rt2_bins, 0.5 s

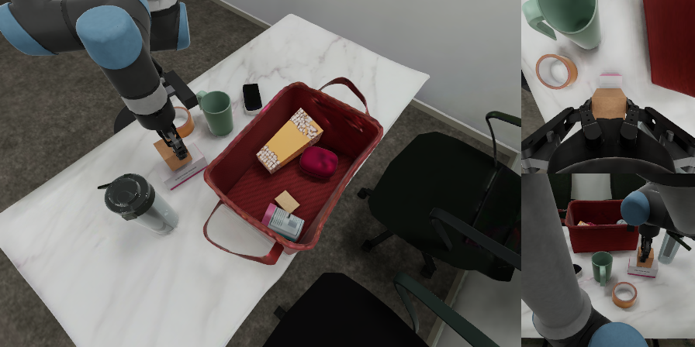R 391 -126 115, 0 -1 -100, 99 -17 0, 57. Camera 770 -222 603, -31 33 -89, 74 67 -1

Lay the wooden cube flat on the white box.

0 130 127 125 128 128 128 204
